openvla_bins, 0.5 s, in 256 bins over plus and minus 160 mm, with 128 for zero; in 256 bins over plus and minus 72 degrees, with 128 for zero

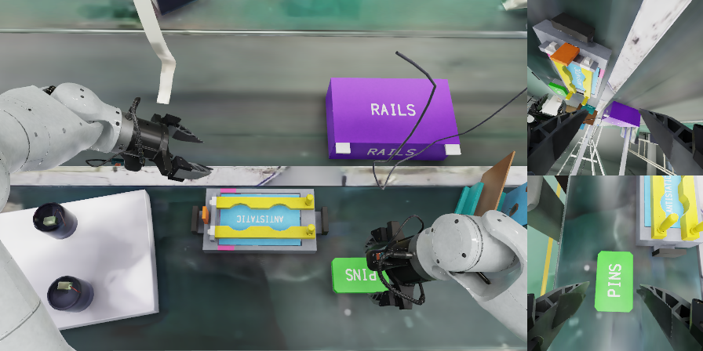R 209 186 770, -35 36 86, -1 -92 38, 78. L -123 -43 809, 75 19 63, -29 -76 59, 78. Camera 859, 1 -38 -92

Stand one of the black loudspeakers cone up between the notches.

128 128 128 128 128 128 255 19 98 140 112 84 83 254
